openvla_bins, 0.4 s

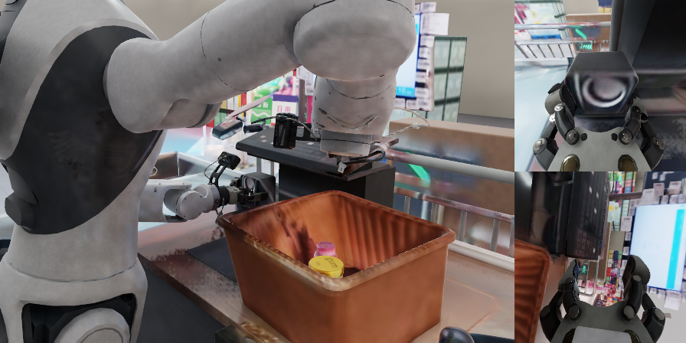R 162 -85 923, 8 -3 100, 9 -100 -4, 83. L -7 59 1311, 77 -9 64, 64 20 -74, 94. Camera 483, -1 -96 -27

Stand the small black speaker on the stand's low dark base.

128 128 128 128 128 128 176 133 130 133 128 126 127 112
